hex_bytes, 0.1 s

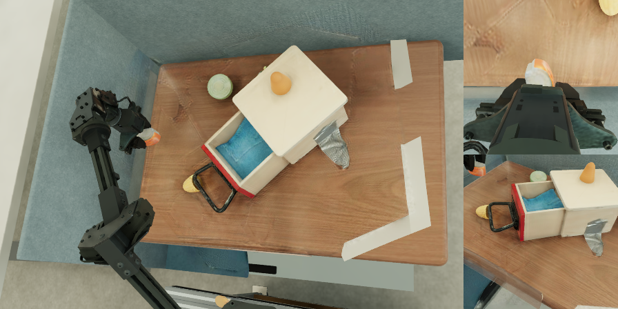R -461 709 271, 0 100 -3, -9 -3 -100, 28. Camera 784, -34 90 27, 94 35 0

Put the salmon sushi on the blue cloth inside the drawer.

9028277797F07EA784FFF
